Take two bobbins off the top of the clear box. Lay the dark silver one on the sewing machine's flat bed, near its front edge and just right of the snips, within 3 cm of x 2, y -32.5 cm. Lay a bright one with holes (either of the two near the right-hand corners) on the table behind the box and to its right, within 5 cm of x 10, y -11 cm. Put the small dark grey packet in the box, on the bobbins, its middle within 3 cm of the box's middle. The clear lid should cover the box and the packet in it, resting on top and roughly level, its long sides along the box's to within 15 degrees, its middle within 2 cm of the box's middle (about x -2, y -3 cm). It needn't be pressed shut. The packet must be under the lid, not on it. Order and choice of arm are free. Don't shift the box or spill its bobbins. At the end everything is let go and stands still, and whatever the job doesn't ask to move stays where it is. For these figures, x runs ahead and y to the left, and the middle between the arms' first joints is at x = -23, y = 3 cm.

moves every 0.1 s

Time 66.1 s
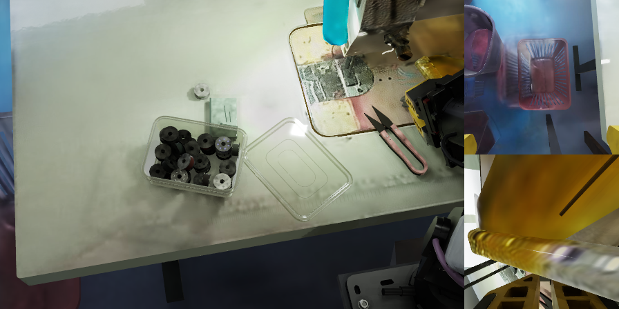C565 R553677351466571562541571442008 L378607327492590543598500517094

R500503499
R500503498
R500503498
R500503497
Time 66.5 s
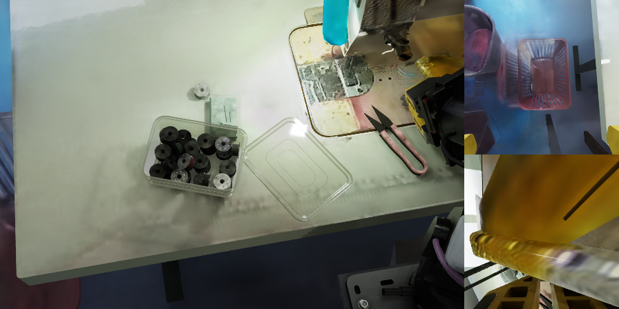C565 R553677351466570562541571443008 L378607327492590543598500517094

R500503497
R499503497
R499503497
R500503497
R500503497
R499503497
R500501498499500500512
R500500499499500500512
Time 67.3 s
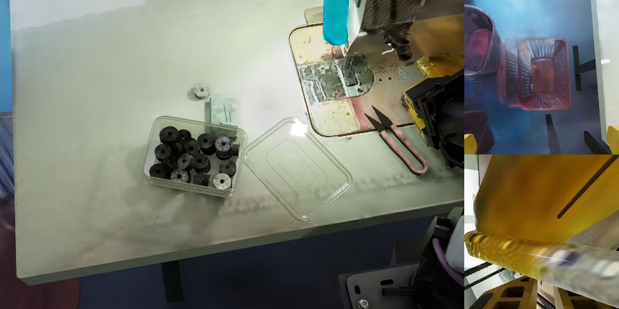C565 R553678350466571561541570441015 L378607327492590543598500517094

R500498501499500500508
R501494505
R502493503
R503491501
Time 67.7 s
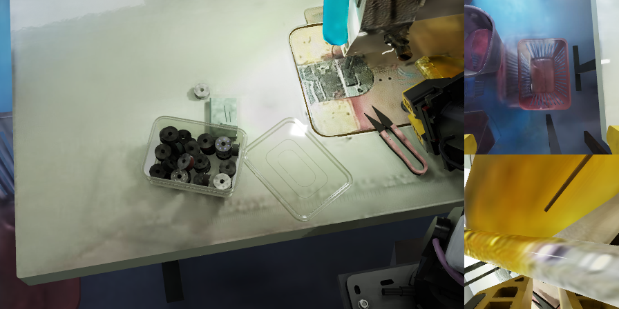C565 R553678350466572560541569440019 L378607327492590543598500517094

R504488498
R504485496
R506473492504497498500
R507461491507493496500
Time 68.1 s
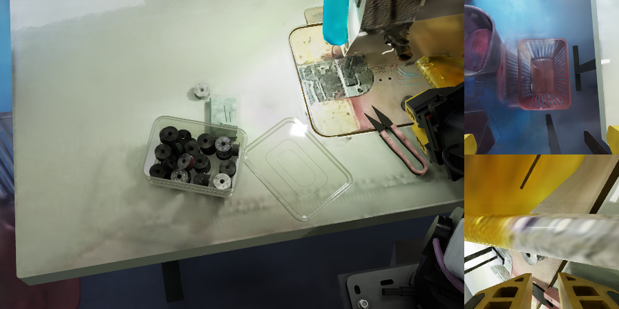C565 R554676345467574558540567438019 L378607327492590543598500517094

R499455489511485493500
R487455486512477491500
R472467482511467487500
R464475483512462484500
